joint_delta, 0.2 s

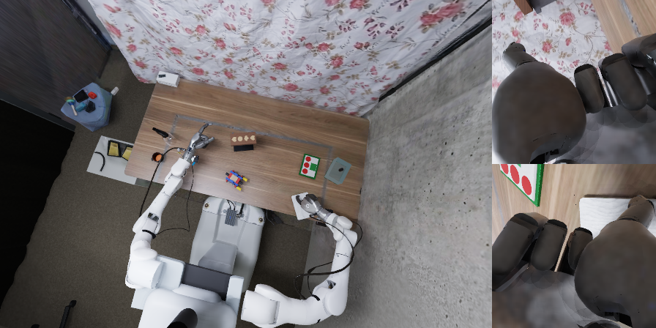R joints -63 -70 -3 -84 -113 45 -48, 438 -428 21, 42 -16 -89, -38 -93 -1, 79, tips -36 -125 236, -35 -218 234, 0 -139 141, 17 -145 132, 34 -150 121. L joints 46 32 23 -72 -36 -17 -3, 661 201 156, 43 -90 10, 84 36 -40, 97, tips -55 117 234, -58 232 229, -8 139 139, 10 147 132, 30 150 125. Camera 310 -83 1305, 19 5 -98, 25 -97 0

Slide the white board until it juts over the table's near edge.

R445493531477516492512501t500499500i500500500
